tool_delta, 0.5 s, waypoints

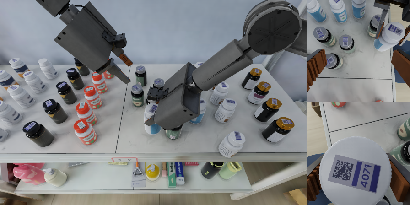R -4 323 243, -56 82 14, 25 0 97, 50. L -70 227 313, 57 82 1, 3 0 -100, 66. Base. Head 0 49. Camera 453, 0 75 66, 100 0 0

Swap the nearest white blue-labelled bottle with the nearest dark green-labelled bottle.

R485496526500500500487 L500500500500500500501 B500500500
